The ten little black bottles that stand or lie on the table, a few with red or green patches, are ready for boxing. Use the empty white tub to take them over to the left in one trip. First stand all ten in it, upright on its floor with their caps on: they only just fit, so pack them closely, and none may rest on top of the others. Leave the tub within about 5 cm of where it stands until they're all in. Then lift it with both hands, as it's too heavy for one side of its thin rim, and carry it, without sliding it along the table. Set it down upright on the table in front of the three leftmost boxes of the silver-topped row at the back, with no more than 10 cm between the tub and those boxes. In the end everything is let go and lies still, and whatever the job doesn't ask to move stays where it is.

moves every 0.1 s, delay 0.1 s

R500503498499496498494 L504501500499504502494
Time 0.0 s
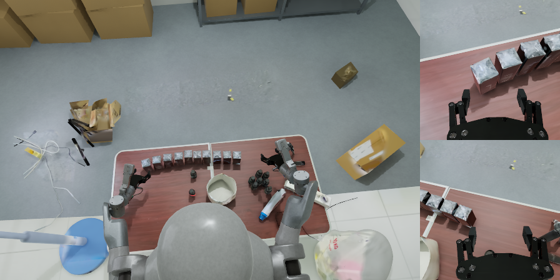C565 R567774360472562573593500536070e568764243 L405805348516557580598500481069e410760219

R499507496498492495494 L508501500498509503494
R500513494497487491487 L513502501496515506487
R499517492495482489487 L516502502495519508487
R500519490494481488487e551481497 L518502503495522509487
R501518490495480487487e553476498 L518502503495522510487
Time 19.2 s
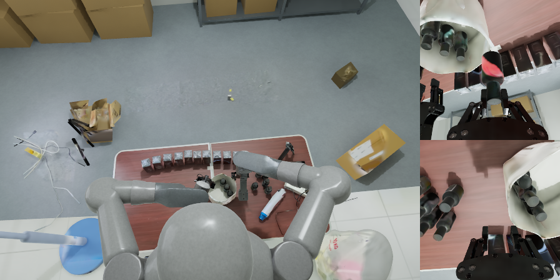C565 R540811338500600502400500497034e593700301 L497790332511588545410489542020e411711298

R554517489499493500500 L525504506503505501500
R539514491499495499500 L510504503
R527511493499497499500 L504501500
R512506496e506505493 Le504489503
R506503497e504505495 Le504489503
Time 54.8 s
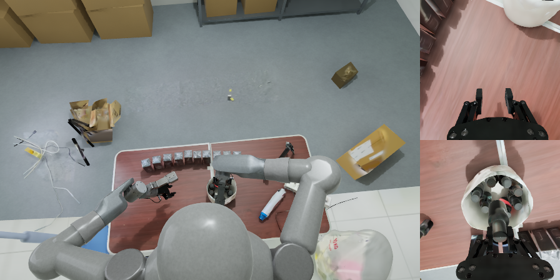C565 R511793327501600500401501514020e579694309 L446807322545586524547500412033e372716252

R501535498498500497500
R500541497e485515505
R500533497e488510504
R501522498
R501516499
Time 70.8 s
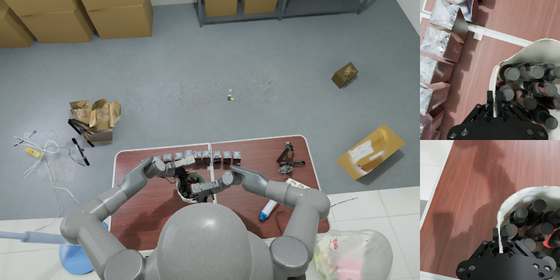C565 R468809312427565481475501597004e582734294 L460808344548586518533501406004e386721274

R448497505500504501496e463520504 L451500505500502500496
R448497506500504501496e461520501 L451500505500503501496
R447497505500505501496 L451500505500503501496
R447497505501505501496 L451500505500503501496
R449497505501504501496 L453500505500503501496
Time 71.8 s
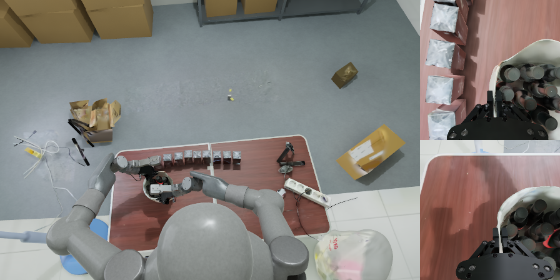C565 R425812313425565490487501599004e547744294 L422811346550585513523501403004e380718268

R497515501e491507492 L495518500
R499512501 L496515499
R499508501 L497511499
R499506502 L497508500
R499502502500500501517 L497505500499500501517
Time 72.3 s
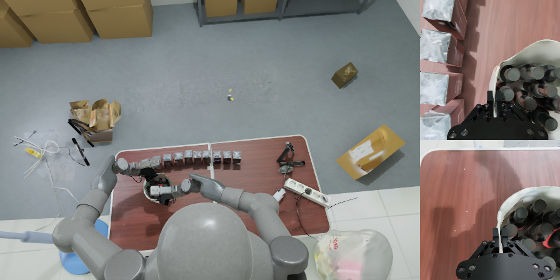C565 R425818313425565490487501599004e543746292 L422818346550585513523501403003e382721270

R499500501500500500517 L497503499499500501517
R499500499500500500513 L500501499500500500513
R497497498
R497497497
R497497497
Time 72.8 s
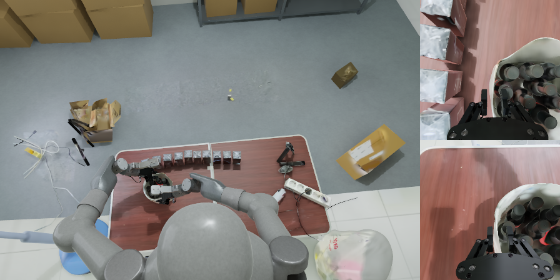C565 R425819315425565491488501599020e543746292 L421818346550586512523501403019e382721270

R498487497 L501492501
R498477498 L501483501
R505460501 L498467501
R512448501 L496456501
R533459499 L480457498
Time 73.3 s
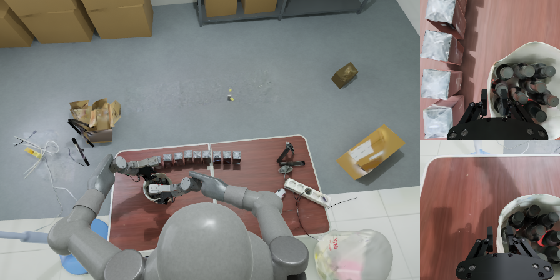C565 R427804313425565490488502599020e552744293 L420808345549586512523500403019e379717267

R553476496 L466463493
R562492496 L459478491
R556495493e553499482 L461488491
R540498494e536501484 L472494493
R525500496 L482496497
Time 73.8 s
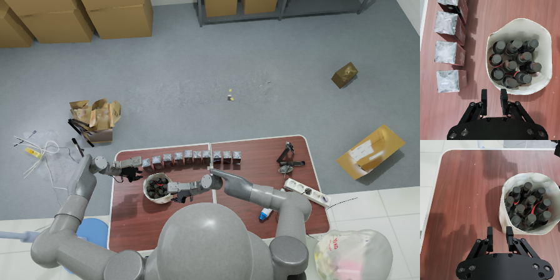C565 R450797312425565490488500599020e573741292 L404798340549586512523501403019e373711260

R511500497 L494497500
R503500498 L498498501
L501498501
L501498501
hold
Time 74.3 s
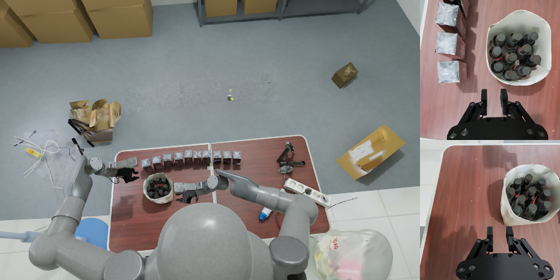C565 R455797312425565490488501599020e578741290 L401797339549586512523501403019e373710259

hold
hold
hold
hold
hold
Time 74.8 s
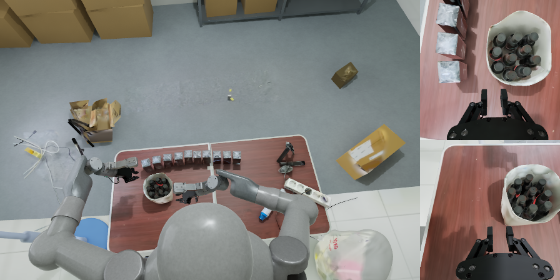C565 R455797311425565490488501599020e578741290 L401797339550586513523501403019e373710258

hold
hold
hold
hold
hold
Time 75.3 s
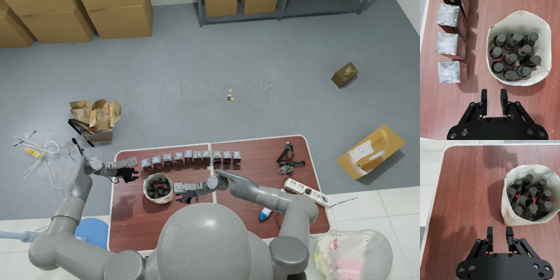C565 R455797311425565490488501599020e578741290 L401797339550586513523501403019e373710258

hold
hold
hold
hold
hold
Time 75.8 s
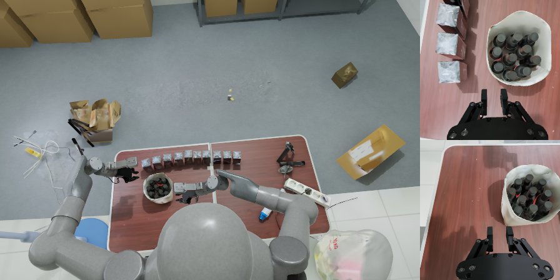C565 R455797311425565490488501599020e578741290 L401797339550586513523501403019e373710258

done
